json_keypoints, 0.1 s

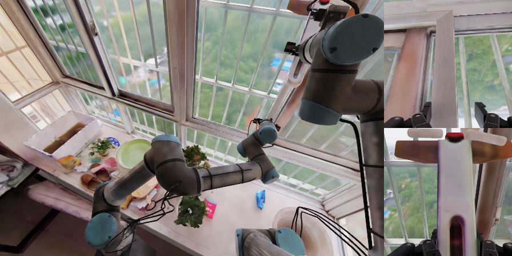R 455 -319 1213, 86 -31 -42, -34 -94 0, 51. L 589 -394 760, 79 -35 -50, 41 91 0, 64. Camera -112 27 1431, 67 2 -74, 6 -100 3
{"right": {"points": [352.4, -282.5, 1262.7, 467.0, -285.8, 1212.6, 443.2, -352.5, 1212.7]}, "left": {"points": [494.2, -352.6, 820.7, 606.2, -356.1, 760.7, 572.1, -432.8, 760.3]}}

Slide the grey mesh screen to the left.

{"right": {"points": [352.5, -282.5, 1262.6, 460.3, -304.8, 1212.5, 450.0, -333.6, 1212.5]}, "left": {"points": [503.6, -328.0, 822.7, 615.5, -330.3, 762.7, 582.8, -406.8, 762.2]}}
